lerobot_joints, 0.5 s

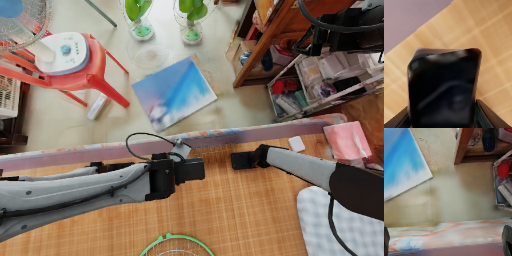R joints -14 77 100 -85 -5 -12, 272 -352 667, 47 -3 -88, -1 -100 2, 98. L joints -89 91 54 -53 1 -56, 2 46 391, -1 1 -100, -54 -84 0, 47. Camera 42 -13 920, 20 -6 -98, -9 -100 4
{"right_j1.pos": -13.8, "right_j2.pos": 77.0, "right_j3.pos": 100.5, "right_j4.pos": -85.4, "right_j5.pos": -5.2, "right_j6.pos": -12.3, "right_grip.pos": 100, "left_j1.pos": -89.0, "left_j2.pos": 91.2, "left_j3.pos": 53.7, "left_j4.pos": -53.0, "left_j5.pos": 0.7, "left_j6.pos": -56.4, "left_grip.pos": 47}

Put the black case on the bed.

{"right_j1.pos": -13.8, "right_j2.pos": 77.0, "right_j3.pos": 100.5, "right_j4.pos": -85.4, "right_j5.pos": -5.2, "right_j6.pos": -12.3, "right_grip.pos": 100, "left_j1.pos": -90.0, "left_j2.pos": 92.3, "left_j3.pos": 51.2, "left_j4.pos": -49.1, "left_j5.pos": 0.4, "left_j6.pos": -57.5, "left_grip.pos": 37}
